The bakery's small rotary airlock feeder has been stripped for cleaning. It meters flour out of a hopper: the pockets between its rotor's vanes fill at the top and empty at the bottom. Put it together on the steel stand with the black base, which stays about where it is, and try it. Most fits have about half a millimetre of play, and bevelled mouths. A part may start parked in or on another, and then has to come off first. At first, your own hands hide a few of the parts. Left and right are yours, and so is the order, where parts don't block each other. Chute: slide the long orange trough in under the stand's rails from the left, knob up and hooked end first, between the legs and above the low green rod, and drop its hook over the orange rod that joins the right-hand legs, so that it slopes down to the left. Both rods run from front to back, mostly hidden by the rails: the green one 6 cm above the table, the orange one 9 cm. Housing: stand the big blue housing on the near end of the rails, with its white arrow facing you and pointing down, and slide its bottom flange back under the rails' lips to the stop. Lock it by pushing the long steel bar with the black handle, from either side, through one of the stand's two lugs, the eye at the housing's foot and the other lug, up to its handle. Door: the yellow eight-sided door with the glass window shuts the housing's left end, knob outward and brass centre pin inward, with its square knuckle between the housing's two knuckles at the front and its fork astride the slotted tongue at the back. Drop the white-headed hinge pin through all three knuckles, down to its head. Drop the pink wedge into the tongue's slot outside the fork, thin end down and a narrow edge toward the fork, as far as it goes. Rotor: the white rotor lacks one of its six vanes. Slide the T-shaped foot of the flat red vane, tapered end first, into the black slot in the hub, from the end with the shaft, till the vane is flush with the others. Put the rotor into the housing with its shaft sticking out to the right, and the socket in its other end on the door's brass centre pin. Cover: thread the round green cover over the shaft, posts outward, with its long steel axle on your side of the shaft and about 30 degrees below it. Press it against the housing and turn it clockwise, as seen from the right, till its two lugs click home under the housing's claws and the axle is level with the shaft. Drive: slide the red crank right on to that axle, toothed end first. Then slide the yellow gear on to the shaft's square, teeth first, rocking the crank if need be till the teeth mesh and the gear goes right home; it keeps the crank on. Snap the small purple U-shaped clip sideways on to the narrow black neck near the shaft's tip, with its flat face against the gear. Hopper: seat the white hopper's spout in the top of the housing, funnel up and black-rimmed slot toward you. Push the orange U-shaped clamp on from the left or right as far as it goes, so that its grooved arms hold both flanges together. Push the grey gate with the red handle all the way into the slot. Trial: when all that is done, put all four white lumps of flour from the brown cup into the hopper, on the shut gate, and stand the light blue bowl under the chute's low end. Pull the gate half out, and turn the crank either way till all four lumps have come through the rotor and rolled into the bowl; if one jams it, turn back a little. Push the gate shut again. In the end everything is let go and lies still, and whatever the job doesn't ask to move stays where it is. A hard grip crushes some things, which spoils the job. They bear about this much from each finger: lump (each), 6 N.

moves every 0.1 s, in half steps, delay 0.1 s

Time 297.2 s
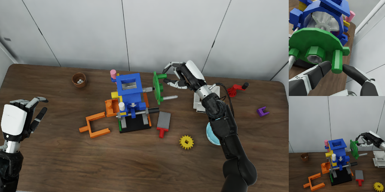C564 R517700367412546505480452586017e575700276 L409691331551559562530420552021e376719227

hold
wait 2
R490500497
R480498496
R471498492
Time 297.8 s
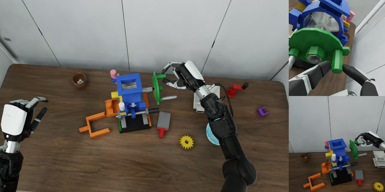C564 R515700367412546506481453586017e575701276 L409691331551559562530420552021e376719227

R471498492
R473498492
R473498492
R475496492
